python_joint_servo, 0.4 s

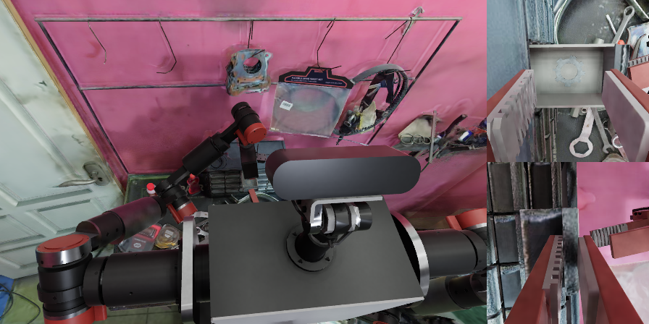R joints 91 -101 -149 -67 -120 51 25, 372 9 191, 95 25 17, -17 -3 99, 8. L joints -131 -115 144 -83 -27 115 19, 430 10 244, 1 -17 -99, -100 0 -1, 37. Torso joints 649. Base. Camera -68 134 1045, 55 -11 -83, -9 -99 6
right.servo_j([1.580, -1.771, -2.608, -1.161, -2.090, 0.897, 0.440])
right.gripper.move(0.008)
left.servo_j([-2.281, -2.009, 2.506, -1.451, -0.472, 2.003, 0.337])
left.gripper.move(0.037)
torso.move(0.649)
base.move(0.000, 0.000, 0.000)

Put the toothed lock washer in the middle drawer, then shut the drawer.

right.gripper.move(0.000)
left.servo_j([-2.301, -2.020, 2.493, -1.452, -0.483, 2.026, 0.330])
